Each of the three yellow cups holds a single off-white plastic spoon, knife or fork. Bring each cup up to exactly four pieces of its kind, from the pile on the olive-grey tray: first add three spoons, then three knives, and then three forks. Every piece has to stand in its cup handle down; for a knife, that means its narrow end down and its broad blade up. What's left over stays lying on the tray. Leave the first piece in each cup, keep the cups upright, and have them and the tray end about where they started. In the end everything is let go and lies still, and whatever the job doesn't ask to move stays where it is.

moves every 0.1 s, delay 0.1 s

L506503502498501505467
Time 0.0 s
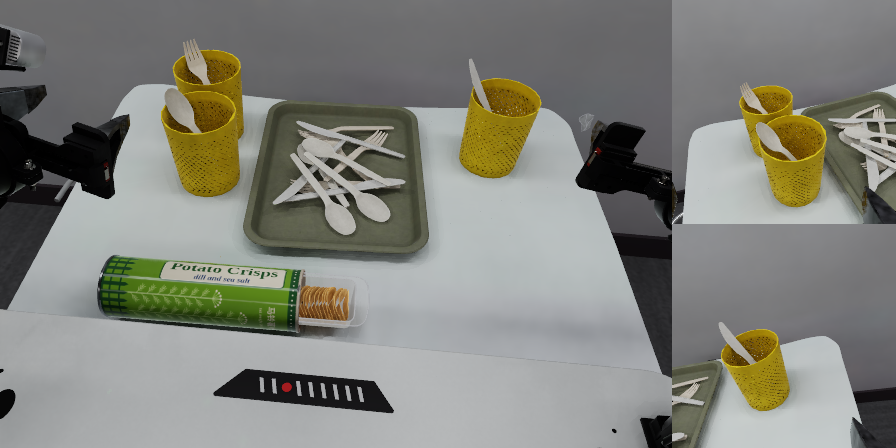C548 R582578351497518598597523499088 L453575353531517593594507467088

L512506504497502510467
L517505507497502515480
L519502509498502518500
L520502510498503518500
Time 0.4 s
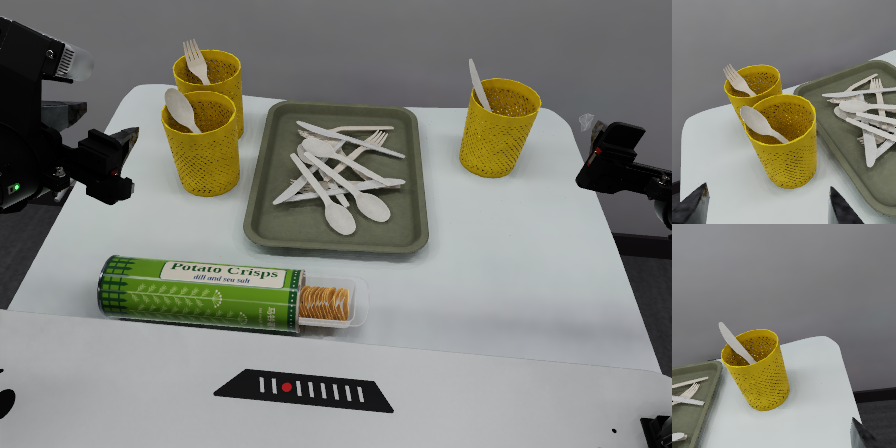C548 R582578351497518598597523499088 L459580354532529590591518462056

L520503510497504518500
L521504510497505518500
L522505509496506518500
L521506509496506518500
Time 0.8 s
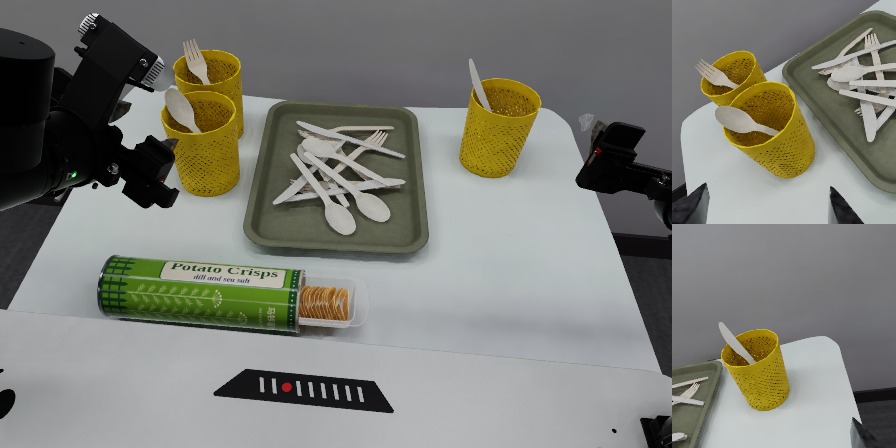C548 R582578351497518598597523499088 L467583356529543586581537455056

L521507508496507518500
L520510507495508518500
L520510507494508518500
L520510507493509518500
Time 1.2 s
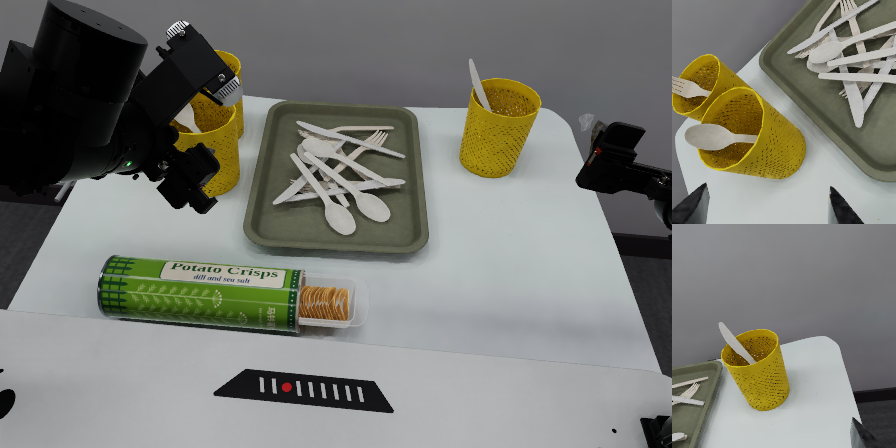C548 R582578351497518598597523499088 L475587359526555580566550444056

L520511506493509518500
L520512505493510517500
L520511505493511517500
L521511506492512517500
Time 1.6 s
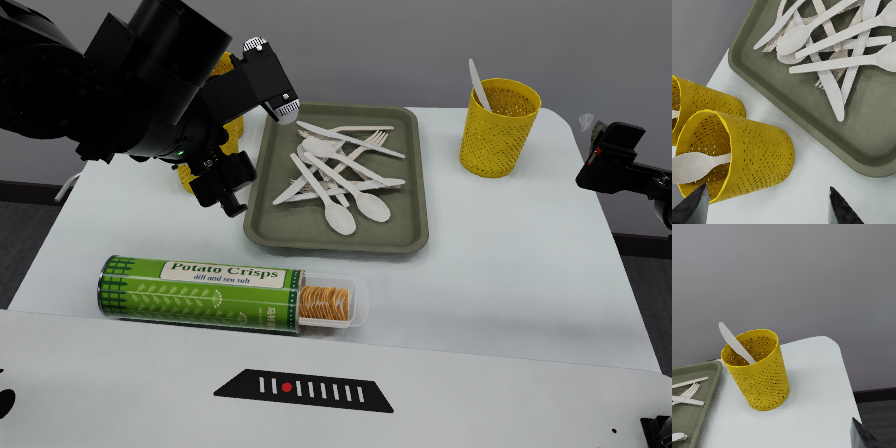C548 R582578351497518598597523499088 L483591362521566572547557433056

L521512505491512516500
L520512504491513516500
L520512503491514516500
L520512503491514515500
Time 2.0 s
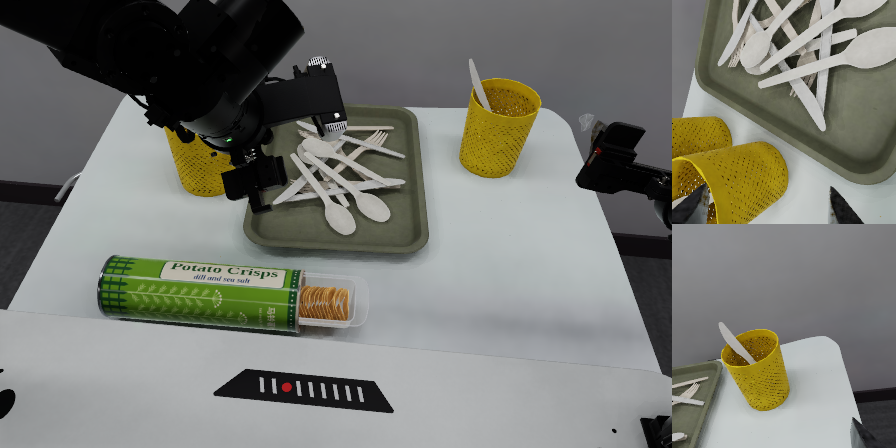C548 R582578351497518598597523499088 L492595365516577562525557422056

L520513503490514515500
L520512503490514514500
L520512502490515514500
L519512502489516513500
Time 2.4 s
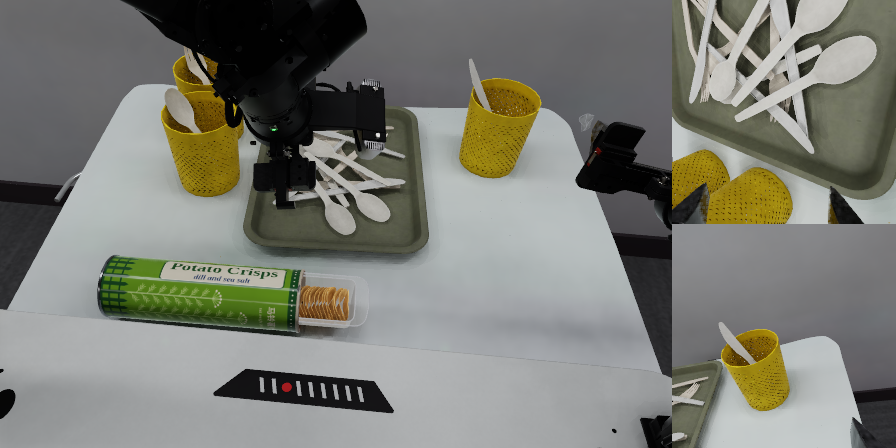C548 R582578351497518598597523499088 L501600367511586550502550414056

L518512502489516513500
L518512502489516513500
L518512502488516512500
L518512501488516512500
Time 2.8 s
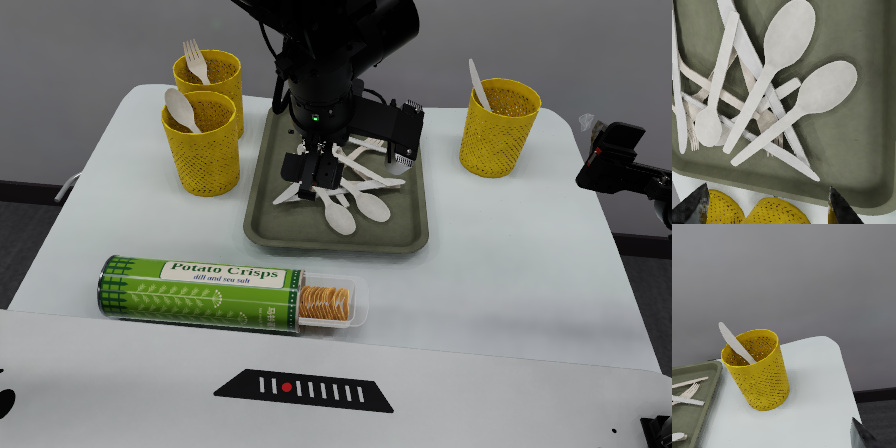C548 R582578351497518598597523499088 L509604370506592538478538410056

L517511500487516511500
L517511500487517511500
L515510499488516509500
L508507498491511507500
